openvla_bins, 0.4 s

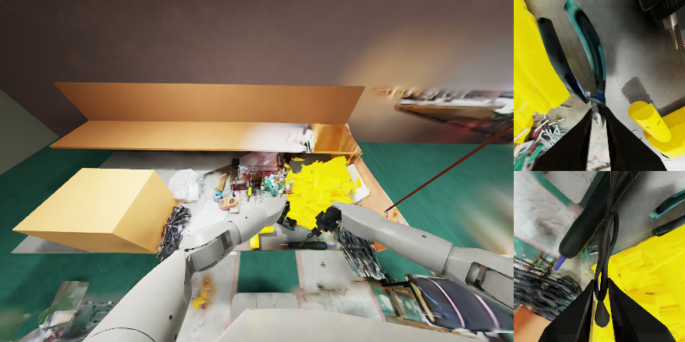R 367 324 823, -1 67 74, -62 -59 52, 22. L 135 315 913, 0 67 74, -61 58 -53, 21. Base. Camera 943, 0 -66 -75

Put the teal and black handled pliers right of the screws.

90 138 131 128 195 214 25 64 108 150 130 125 126 0 128 128 128
